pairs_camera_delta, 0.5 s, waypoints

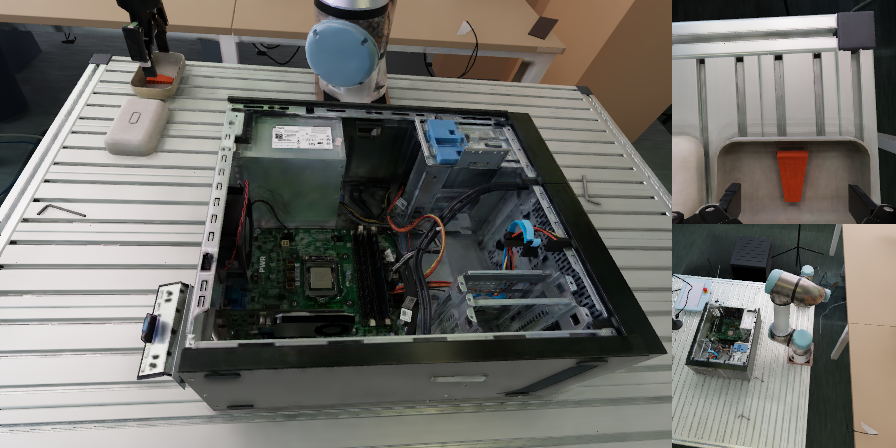R -362 -327 745, -10 59 80, -1 -80 59, 87. Camera 483, 10 -59 -80

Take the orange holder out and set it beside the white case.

position x=-2 y=+13 z=+18 grip=-51
